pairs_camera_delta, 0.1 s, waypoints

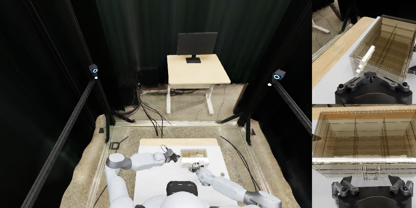R 339 558 1310, 1 21 98, 100 -2 -1, 89. L 217 469 1331, 67 20 71, 48 62 -62, 0. Camera 1365, -3 -69 -72

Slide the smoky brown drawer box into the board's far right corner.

R: position x=+30 y=-6 z=+4 rotation rx=-2.2 ry=+0.0 rz=-0.6 grip=+1 | L: position x=+19 y=-4 z=+2 rotation rx=-0.9 ry=-0.4 rz=+1.3
